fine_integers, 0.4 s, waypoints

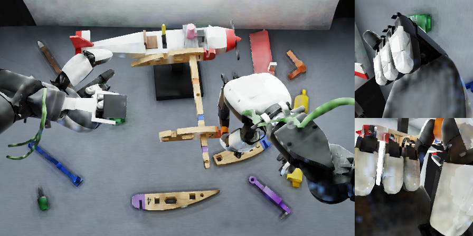R 452 -32 104, -6 70 -71, -100 -9 -1, 10, tips 39 89 67, 40 55 72, 25 72 4, 40 72 -9, 54 69 -26. L 590 186 112, 99 -15 -7, -6 6 -100, 39, tips 29 -101 70, 31 -39 71, 17 -69 6, 31 -69 -8, 46 -70 -20. Camera 169 52 745, 44 0 -90, 0 -100 0
45176,-3164,10379,-18551,16858,7517,999,3868,8927,6667,4002,5498,7225,2510,7238,411,3951,7229,-858,5447,6875,-2561,58961,18599,11177,-11393,13931,-12471,3879,2916,-10093,7019,3118,-3908,7141,1741,-6876,587,3147,-6900,-760,4586,-6973,-2039

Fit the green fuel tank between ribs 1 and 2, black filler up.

47372,-2800,10571,-18379,17589,8681,0,3873,8933,6666,4003,5492,7227,2508,7238,410,3950,7229,-860,5449,6876,-2559,58958,18594,11202,-11390,13928,-12477,4478,2920,-10075,7016,3118,-3991,7112,1741,-6876,587,3147,-6900,-760,4586,-6973,-2040
